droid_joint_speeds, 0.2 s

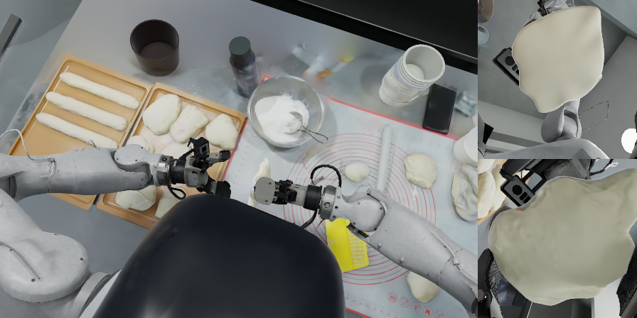R joints 15 -43 -47 -107 -130 38 -16, 306 0 218, -11 98 -19, -38 14 92, 100. L joints 44 -25 -3 -108 -85 -22 -37, 309 72 200, 29 -96 4, 52 19 83, 118. Camera 160 -5 1024, 23 9 -97, 36 -93 0

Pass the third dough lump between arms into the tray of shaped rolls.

[-0.16, 0.06, 0.21, 0.05, -0.03, -0.03, -0.14, 0.21, 0.00, 0.00, 0.00, 0.00, 0.00, 0.00, 0.00, 0.01]
